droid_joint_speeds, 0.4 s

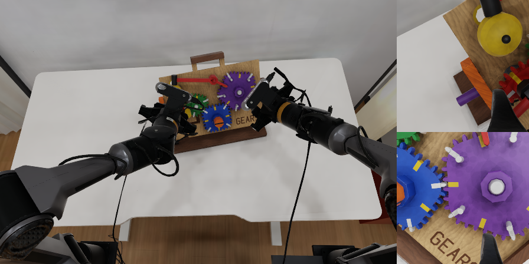R joints 20 97 -50 -62 -8 29, 409 -128 214, 65 37 -66, 70 -62 35, 39. L joints -46 99 -57 67 39 -72, 369 111 232, 72 7 -69, -24 -91 -34, 35. Camera 14 -10 873, 41 6 -91, 2 -100 -6

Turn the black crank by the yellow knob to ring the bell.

[-0.04, -0.10, 0.16, 0.14, 0.17, 0.32, 0.60, -0.36, 0.30, -0.18, 0.03, 0.38, 0.09, 0.66]
